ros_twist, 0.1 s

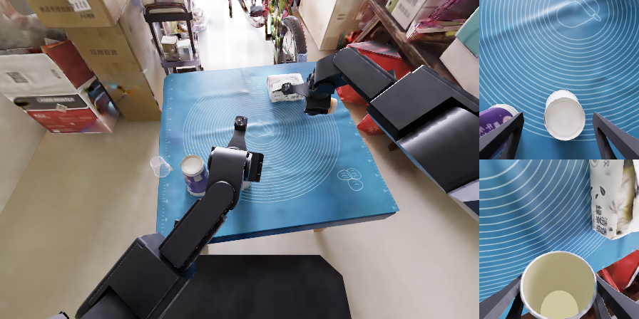R 725 -211 81, 35 -13 -93, 92 -13 36, 66. L 492 30 98, 49 -8 -87, -17 -98 -1, 76. Base. Camera 219 25 588, 50 0 -86, 0 -100 0

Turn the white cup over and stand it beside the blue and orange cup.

right_twist: {linear: {x: 0.002, y: -0.009, z: 0.007}, angular: {x: 0.05, y: -0.02, z: -0.04}}
right_gripper: {position: 0.064}
left_twist: {linear: {x: -0.010, y: -0.004, z: -0.008}, angular: {x: 0.00, y: 0.00, z: 0.00}}
left_gripper: {position: 0.076}
cmd_vel: {linear: {x: 0.000, y: 0.000}, angular: {z: 0.00}}
